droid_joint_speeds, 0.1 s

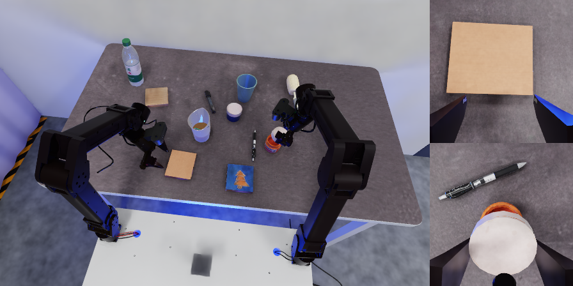R joints 5 108 90 -62 -14 -60, 387 -236 97, 11 25 -96, 91 -42 -1, 63. L joints -9 94 59 -55 29 82, 260 182 61, -6 -49 -87, -100 3 5, 68. Camera -159 -29 879, 52 3 -85, 11 -99 3

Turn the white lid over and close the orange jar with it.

[0.00, 0.00, 0.03, 0.00, 0.02, -0.01, 0.42, 0.00, 0.01, -0.01, 0.06, -0.09, 0.13, 0.25]
